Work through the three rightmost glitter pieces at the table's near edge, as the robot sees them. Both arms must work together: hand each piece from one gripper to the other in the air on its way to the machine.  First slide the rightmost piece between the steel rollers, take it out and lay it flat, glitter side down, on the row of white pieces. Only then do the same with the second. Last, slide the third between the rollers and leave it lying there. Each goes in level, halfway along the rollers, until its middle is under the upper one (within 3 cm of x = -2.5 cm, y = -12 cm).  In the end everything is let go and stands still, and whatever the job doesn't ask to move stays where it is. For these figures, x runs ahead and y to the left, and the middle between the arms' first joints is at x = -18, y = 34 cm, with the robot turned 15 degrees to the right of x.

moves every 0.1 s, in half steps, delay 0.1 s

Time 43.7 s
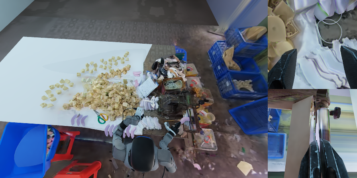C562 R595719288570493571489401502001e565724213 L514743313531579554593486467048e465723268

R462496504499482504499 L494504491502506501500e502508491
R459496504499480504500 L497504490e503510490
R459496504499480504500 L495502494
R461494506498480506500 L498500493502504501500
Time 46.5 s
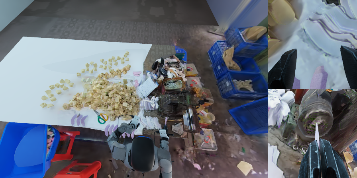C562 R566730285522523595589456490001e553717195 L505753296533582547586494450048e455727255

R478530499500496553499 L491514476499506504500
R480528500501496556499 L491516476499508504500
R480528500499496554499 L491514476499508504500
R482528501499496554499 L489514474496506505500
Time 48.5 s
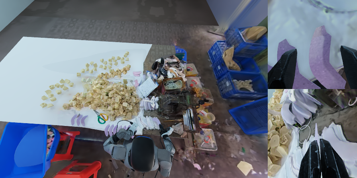C562 R560753290478537590564575485001e555725207 L498764281527588538581500442048e449727245

R489514502493498532499 L497516480492502504500
R489512502494500528499 L500514480493502502500
R490508500494500525499 L500510483493502502500
R490508500495500524499 L501508486
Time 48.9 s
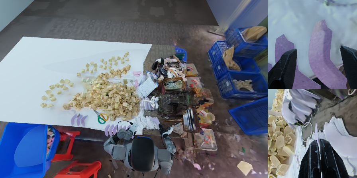C562 R560756291473537589552583481001e556726210 L497766280525590536581501442048e449727245

R488506499496498522499 L500506487
R490506500497498520499 L501504488e493494502
R490504500496498519499 L501504488e493494502
R489504502496498519499 L503504490
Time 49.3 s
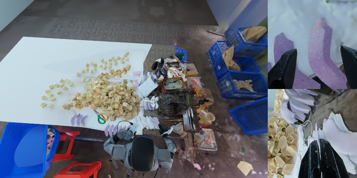C562 R559758291470538588544587478001e557727211 L497767279524590535581501441048e449727245

R490502500498498516499 L502502494
R493502500498500516499 L501502496
R493502500498500516499
R490504500497498518499
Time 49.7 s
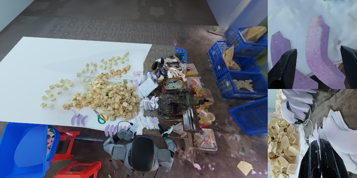C562 R559759292467537587537589476001e558727213 L498767278525591534581501441048e449727245

R492504501496498519499
R490504500496498519499
R491504498496500519499
R491504498495500516499
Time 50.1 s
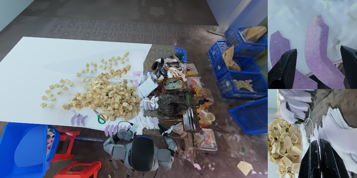C562 R559761292464537586530591473001e559727215 L498767278525591534581500441048e449727245

R493502500496498512499
R494500498498498509499
R492498497501498506499
R492496497
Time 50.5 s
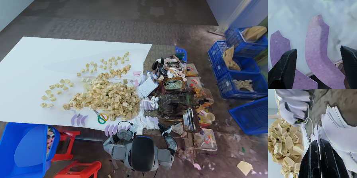C562 R559762293463537585526592471001e560727216 L498767278524591534581500441048e449727245

R492496497
R492496497
R494496498
R496496499
hold
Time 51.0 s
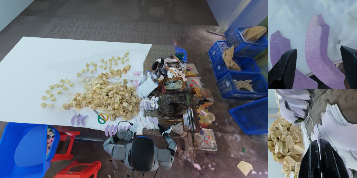C562 R558762292462537585525592471001e560727216 L498767278524591534581500441048e449727245

hold
hold
hold
hold
R500500500500500500532 L497508500500502500500
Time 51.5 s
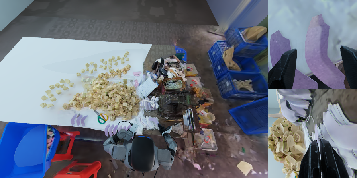C562 R558761292461536585525593472001e560727216 L498767278524591534581500441048e449727245

R500500500500500500532 L496516502500504500500
R504500488500500500535 L495516504
R510500477500500500517 L496512502
R513500472500500500507 L500510500
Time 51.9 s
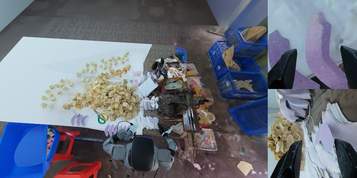C562 R558761291461536585524593471041e560727215 L497769278525591533580500440048e448726245

R515494474 L500508500
R516492472 L499508502
R516490472 L500508500
R512492484 L500506500
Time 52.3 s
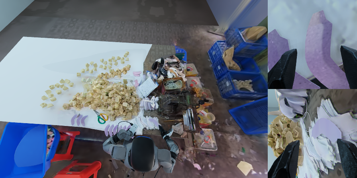C562 R560761285461537584524593471044e561725211 L497771278525591533580500440048e448726245

R506492495505496484493 L500508500
R503490500506490469493 L500510500
R502492501508486456495 L500508500
R497492500508484456500 L497506500
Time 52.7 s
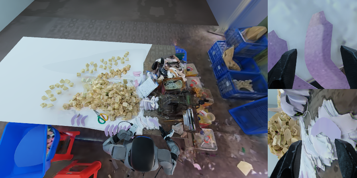C562 R561759284461538584535590475038e561724209 L497771278526591534580500440048e448726245

R494492501509482454500 L497506498
R493494502509482454500 L495506496
R492494501511480456500 L495506496499502502475
R490496503511480456500 L495506496499502502475
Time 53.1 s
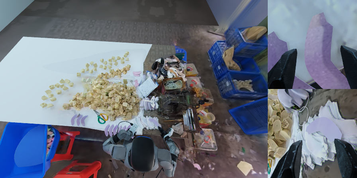C562 R559758284463544582559579485037e561723207 L498771279526590534580500440043e448726245

R489496502511480456500 L496506495499502502486
R486496502512480457500 L496506495498502503493
R483496502514478455500 L496496495498502503493
R482496504515478456500 L496486495498502503493
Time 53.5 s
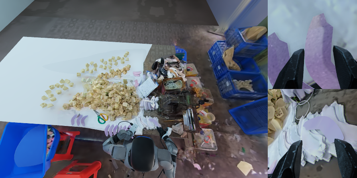C562 R556757284464547580578563498037e562722205 L497771279526590534580500440031e448726245

R482496504516478459500 L502480504500500500490
R483498502513480462500 L514474518505498494490
R488498503512484471500 L519476522506498492490
R488498503512484471500 L519478522504498491490
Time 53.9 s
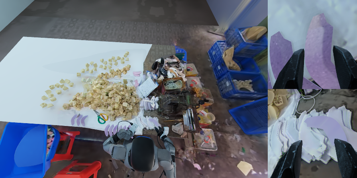C562 R552757284464549579589544513037e562721204 L497769279525591534580500440031e448726246

R486498502513482470500 L519478524504498491490
R486498502510484473500 L516482525503498492490
R485496504512484474500 L516482525503498492490
R483496502514484471500 L515482526503496492490
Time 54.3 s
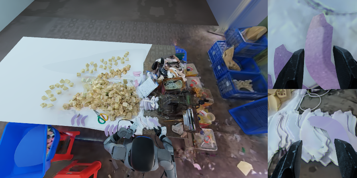C562 R549757285463550578592530525037e563720204 L500767283528589536580499441031e449726248

R488496503513486472500 L515482524502496494490
R485496504513484472500 L515482524502496494490
R482496504514482471500 L517482528502496494490
R485498504514484475500 L514484525504496495490
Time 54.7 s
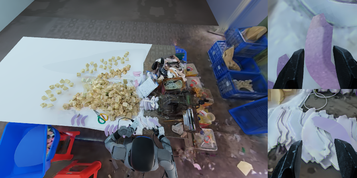C562 R546757285463550578593514535037e564720204 L501764286530588537582497442031e451727251

R482496504516484475500 L514484525502496494490
R481496506517482470500 L517482528502494494490
R485498504515484474500 L515482526502496494490
R484496505515484474500 L515482526502494494490
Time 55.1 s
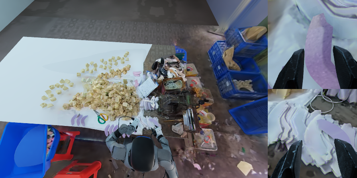C562 R543756285462550578589497545037e565719204 L503763290530587538583496444031e453727254

R481496506518482473500 L516480529502494494490
R484496505516484475500 L512482527504494495490
R483496502518484476500 L515482526502494494490
R482496504519482474500 L516480529502494494490
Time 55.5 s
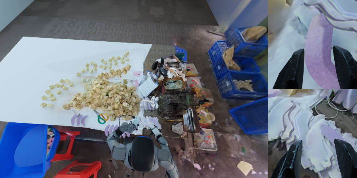C562 R540756285461548578583481553037e566719205 L505761294531587539584495446031e455726256

R482496504518484476500 L516480529502494494490
R482494504518484476500 L517480528502494494490
R480494503520482473500 L517480530502492494490
R485494504518484476500 L517480528502492494490
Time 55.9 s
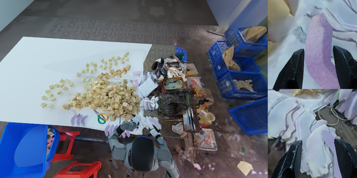C562 R537756285460546579574465558037e567719206 L507759298530586540586494449031e457726259

R482494504520484477500 L517480528502492494490
R482492504521482476500 L517476530502492494490
R483494502518484479500 L514478528502492494490
R483492502520484477500 L518478526502492494490e526502512
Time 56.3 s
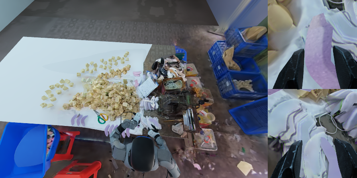C562 R534755286458544579562450560037e568719207 L509757302530586542588493452031e460725262

R482492504522482477500 L518476529502490494490e530502513
R485492504521484478500 L516478529504492495490
R483492502520486480500 L510478527502492497490
R485490504520486480500 L514478525502492497490
